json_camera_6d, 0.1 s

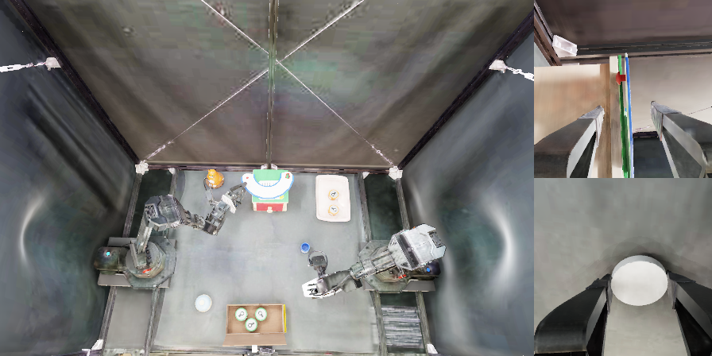R 202 442 1169, -3 44 90, 98 -14 10, 39. L -92 35 1250, 56 -74 37, 1 -44 -90, 36. Camera 1258, 1 -43 -90
{"right": {"position": [0.202, 0.442, 1.169], "rotation": [-0.173, -0.887, 0.429, 0.985, -0.143, 0.101], "gripper": 0.039}, "left": {"position": [-0.092, 0.035, 1.250], "rotation": [-0.829, -0.507, 0.234, 0.013, -0.436, -0.900], "gripper": 0.036}}

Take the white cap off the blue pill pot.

{"right": {"position": [0.202, 0.442, 1.169], "rotation": [-0.173, -0.887, 0.429, 0.985, -0.143, 0.101], "gripper": 0.028}, "left": {"position": [-0.092, 0.034, 1.248], "rotation": [-0.827, -0.509, 0.239, 0.007, -0.435, -0.901], "gripper": 0.036}}
